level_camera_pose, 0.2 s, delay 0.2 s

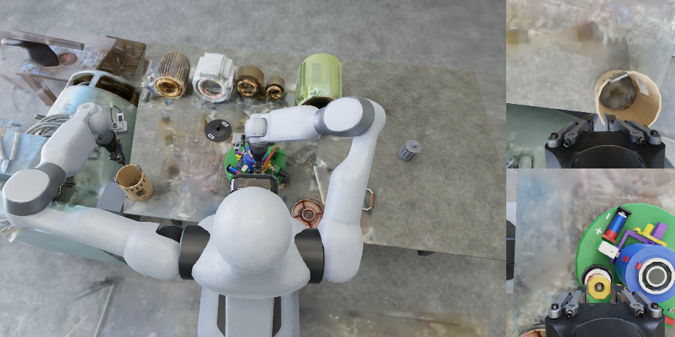R 31 1125 588, 0 100 3, 2 -3 100, 34. L -514 1109 607, 0 100 0, 21 0 -98, 16. Camera 1291, 1 89 46, 100 -1 0
R508781397500600503502497600034 L371777402500600500521500402016

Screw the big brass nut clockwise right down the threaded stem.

R508781397500600503502497600046
